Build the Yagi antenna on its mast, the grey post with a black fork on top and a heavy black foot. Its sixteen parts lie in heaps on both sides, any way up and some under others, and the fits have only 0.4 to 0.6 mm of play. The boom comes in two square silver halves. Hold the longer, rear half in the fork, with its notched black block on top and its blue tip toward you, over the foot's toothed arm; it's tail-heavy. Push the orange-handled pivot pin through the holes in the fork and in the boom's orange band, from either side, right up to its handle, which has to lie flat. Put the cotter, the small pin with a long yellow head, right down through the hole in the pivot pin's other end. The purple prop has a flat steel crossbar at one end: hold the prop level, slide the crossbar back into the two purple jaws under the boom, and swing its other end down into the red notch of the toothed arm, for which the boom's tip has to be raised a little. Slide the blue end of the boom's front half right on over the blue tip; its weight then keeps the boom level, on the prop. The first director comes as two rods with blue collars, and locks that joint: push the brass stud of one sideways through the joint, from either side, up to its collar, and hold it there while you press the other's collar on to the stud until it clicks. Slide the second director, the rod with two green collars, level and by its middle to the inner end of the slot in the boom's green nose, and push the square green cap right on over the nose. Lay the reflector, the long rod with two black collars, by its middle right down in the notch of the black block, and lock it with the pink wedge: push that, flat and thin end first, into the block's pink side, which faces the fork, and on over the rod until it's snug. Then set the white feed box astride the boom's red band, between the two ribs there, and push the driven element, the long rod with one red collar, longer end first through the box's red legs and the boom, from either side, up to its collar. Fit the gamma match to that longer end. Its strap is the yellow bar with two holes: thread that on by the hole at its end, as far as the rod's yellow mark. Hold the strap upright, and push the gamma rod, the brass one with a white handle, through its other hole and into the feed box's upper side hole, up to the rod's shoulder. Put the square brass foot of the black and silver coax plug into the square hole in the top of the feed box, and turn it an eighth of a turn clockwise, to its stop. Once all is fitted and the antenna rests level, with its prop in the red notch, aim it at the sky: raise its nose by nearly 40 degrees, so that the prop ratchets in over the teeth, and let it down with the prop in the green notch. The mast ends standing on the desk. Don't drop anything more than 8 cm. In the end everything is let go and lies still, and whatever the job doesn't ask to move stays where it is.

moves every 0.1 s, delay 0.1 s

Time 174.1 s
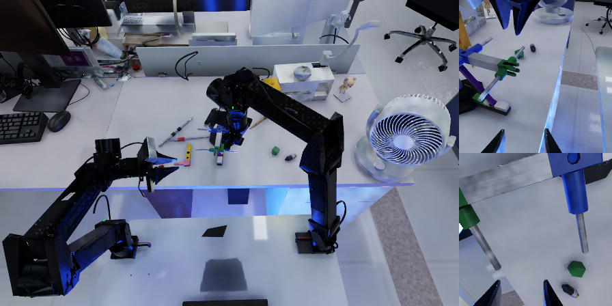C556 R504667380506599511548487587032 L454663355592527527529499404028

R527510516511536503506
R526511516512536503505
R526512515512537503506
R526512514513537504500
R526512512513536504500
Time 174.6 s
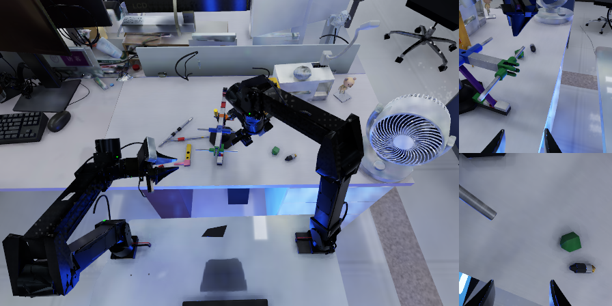C556 R516673385511597520583480552039 L454663355592527527529499404028

R527511512514536504500
R527511511514536505500
R527511509515536505500
R524513507515536506500
R522515506516536506500
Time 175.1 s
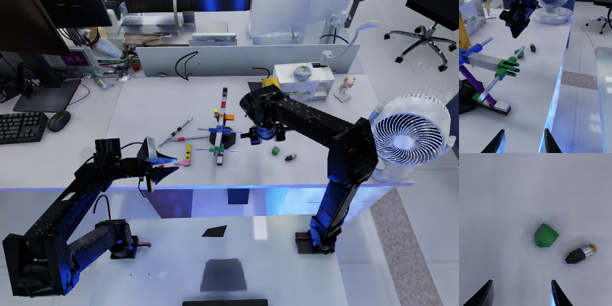C556 R530681388520594529598482492040 L454663355592527527529499404028

R515518505516535506500
R510519505517534506500
R506517504516530505500
R505515503514526505500
R503508503509516503500
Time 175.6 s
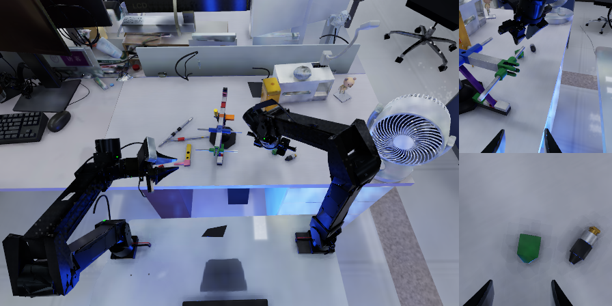C556 R534689388526589536586495450040 L454663355592527527529499404028

R502502503506508501500
R502499503504503499500
R503499502502502499500
R503499502
R503499502
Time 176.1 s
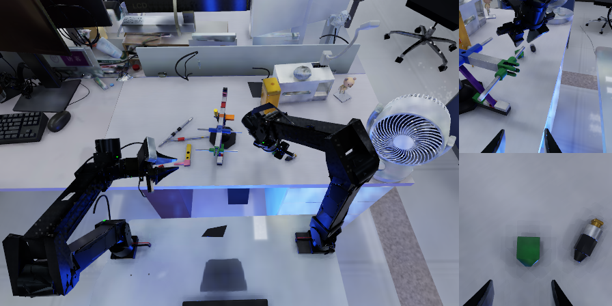C556 R535691388527588538581500442040 L454663355592527527529499404028

R503499502
R502499502
hold
hold
hold
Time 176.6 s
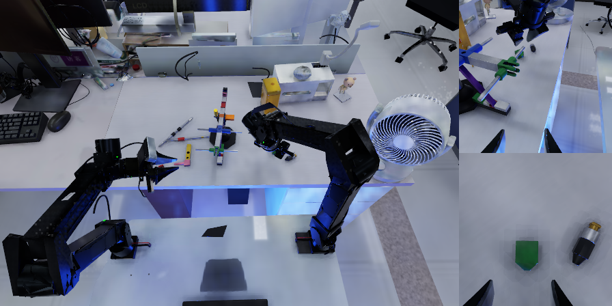C556 R535691388529588539580500441040 L454663355592527527529499404028

R502512503
R505524507499501500500
R507529509
R506526510
R503520509
R502516507
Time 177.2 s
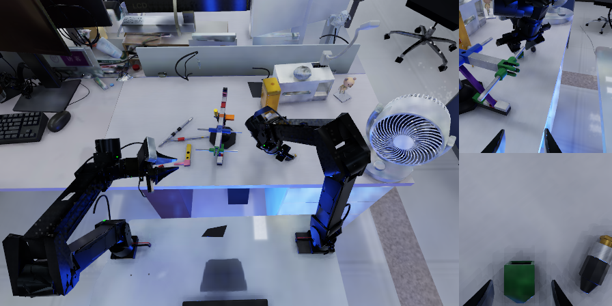C556 R539702392531587538579499439040 L454663355592527527529499404028

R500509504500498502460
R498504501499498501460
R497502499499498501473
R497501499499499501479
R497501499499499501479
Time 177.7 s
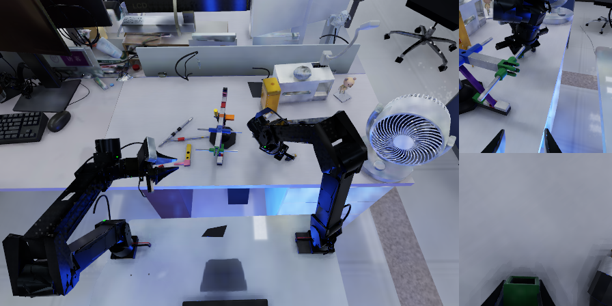C556 R539704394530587538579499439021 L454663355592527527529499404028

R497501498499499501479
R497489498
R498476498
R500466500
R501465500
R502479498
R502491497
